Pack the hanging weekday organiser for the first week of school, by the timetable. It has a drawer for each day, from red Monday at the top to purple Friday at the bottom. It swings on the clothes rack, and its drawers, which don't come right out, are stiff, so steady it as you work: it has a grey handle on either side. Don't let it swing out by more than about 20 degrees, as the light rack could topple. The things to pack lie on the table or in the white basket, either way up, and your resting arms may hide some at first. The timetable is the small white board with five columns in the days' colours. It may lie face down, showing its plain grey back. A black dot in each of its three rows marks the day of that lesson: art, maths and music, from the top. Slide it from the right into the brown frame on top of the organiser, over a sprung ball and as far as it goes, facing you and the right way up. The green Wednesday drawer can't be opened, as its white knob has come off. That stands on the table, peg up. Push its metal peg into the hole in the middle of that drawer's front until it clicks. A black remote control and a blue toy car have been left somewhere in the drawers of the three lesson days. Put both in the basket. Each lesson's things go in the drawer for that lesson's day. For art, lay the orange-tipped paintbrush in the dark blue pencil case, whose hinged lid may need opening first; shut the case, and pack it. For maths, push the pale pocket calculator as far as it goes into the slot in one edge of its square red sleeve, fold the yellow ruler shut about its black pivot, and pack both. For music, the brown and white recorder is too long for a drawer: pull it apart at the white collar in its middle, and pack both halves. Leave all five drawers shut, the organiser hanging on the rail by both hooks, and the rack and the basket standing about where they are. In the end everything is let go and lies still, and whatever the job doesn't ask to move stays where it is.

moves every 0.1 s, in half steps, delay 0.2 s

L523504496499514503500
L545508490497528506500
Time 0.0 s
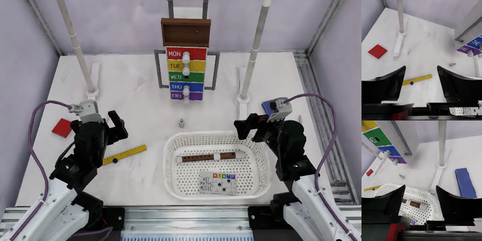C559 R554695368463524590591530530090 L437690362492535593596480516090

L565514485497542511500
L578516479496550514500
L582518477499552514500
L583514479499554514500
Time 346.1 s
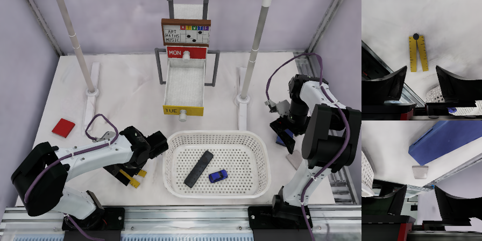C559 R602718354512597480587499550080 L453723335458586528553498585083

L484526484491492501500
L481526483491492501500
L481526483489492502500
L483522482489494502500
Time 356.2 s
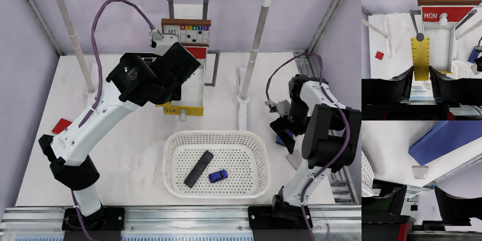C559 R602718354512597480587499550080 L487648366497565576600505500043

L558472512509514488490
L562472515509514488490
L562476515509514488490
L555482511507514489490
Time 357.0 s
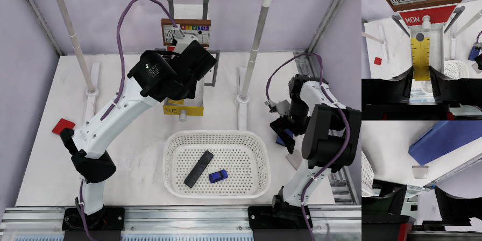C559 R602718354512597480587499550080 L497652371500565576599510491043

L550478510510510485490
L546478508508510486490
L542476505510510485490
L542478505508510486490
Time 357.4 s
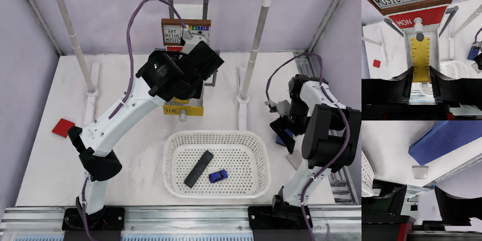C559 R602718354512597480587499550080 L501653373502565576599511488043

L542480505508510486490
L540482504508508486490
L536480502508508486490
L532478500507506484490
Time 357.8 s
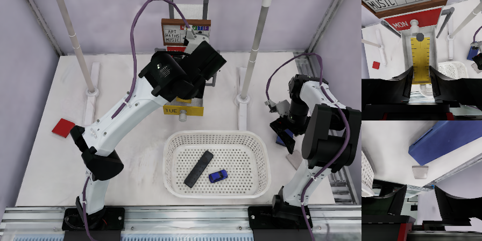C559 R602718354512597480587499550080 L503654374503565576598511487043

L530478499506506487490
L527476498506506487490
L527476498506506487490
L524476497506506487490
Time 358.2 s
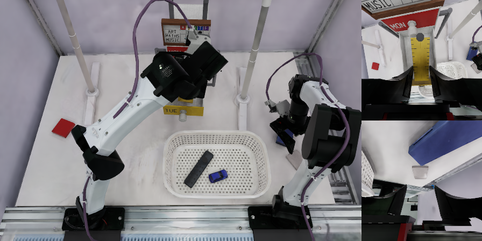C559 R602718354512597480587499550080 L504654374504564576598511486043

L518476499505504488490
L510480501504502491490
L501484502503500494490
hold
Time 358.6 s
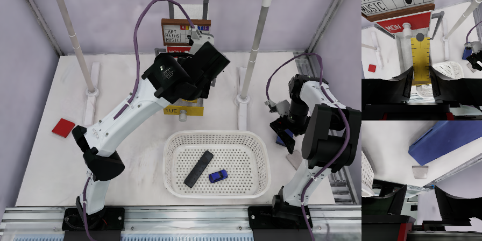C559 R602718354512597480587499550080 L507653374509563577598507483043

L496504500
L495504499
L495504499
L495504499
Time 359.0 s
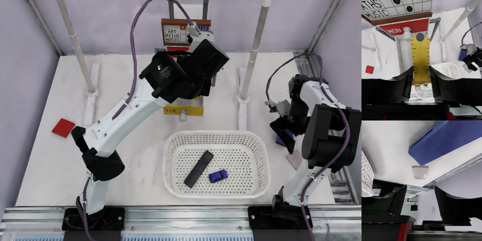C559 R602718354512597480587499550080 L508651374511561578599504483043

L495504499
L495504499
L495504499
L495500499
L495498499
L496494498
L496492498
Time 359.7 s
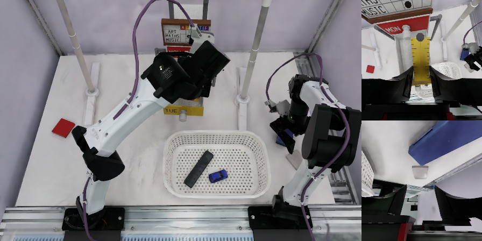C559 R602718354512597480587499550080 L508652374510562578598506483043

L496492498
L497492499
L490510499493500500490
L486528499486500499490
L481542504479500501490
L477550511477498500490
L485538514483498498490
L487536510483500498490
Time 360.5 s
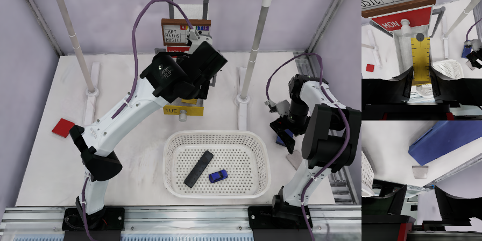C559 R602718354512597480587499550080 L506655373510566575598506482043

L493530504486500496490
L493526504488500495490
L492522507490500494490
L496516509491500493490
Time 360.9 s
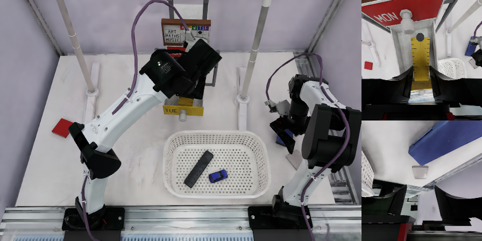C559 R602718354512597480587499550080 L503661375508573568598505483043

L499514510491500493490
L498514508492500495490
L498518508492500495490
L500516507494500497490
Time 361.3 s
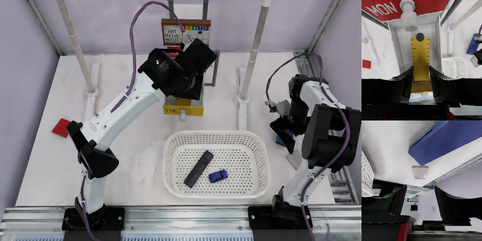C559 R602718354512597480587499550080 L502664375509576565598503483043

L501510506
L504500507
L503500505
L503500505
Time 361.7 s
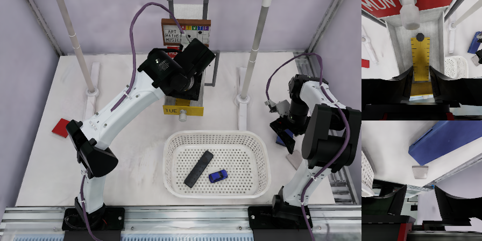C559 R602718354512597480587499550080 L501666376509578562598503483043

L502500508
L501500506
L501500506
hold
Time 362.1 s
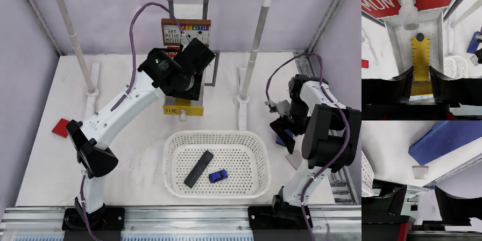C559 R602718354512597480587499550080 L501666376510578562598502482043

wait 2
L500506500
L500510500
L500510500501500502514
L499504498500500500508
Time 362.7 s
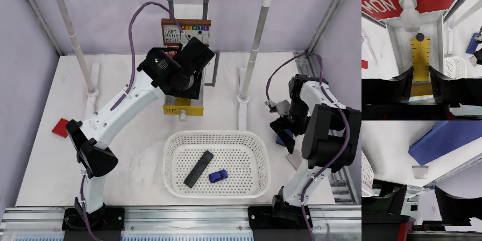C559 R602718354512597480587499550080 L502667376510578562598501483043

L499498498500500500508
L499496498
L498496497
L498496497
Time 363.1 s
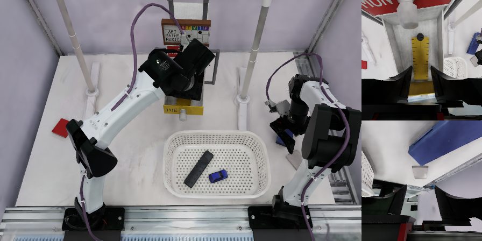C559 R602718354512597480587499550080 L502668377510578562598501483051

L498498497
L500478496504500500500
L500458493506500499500
L497446490509500499500
L492446491510500501500
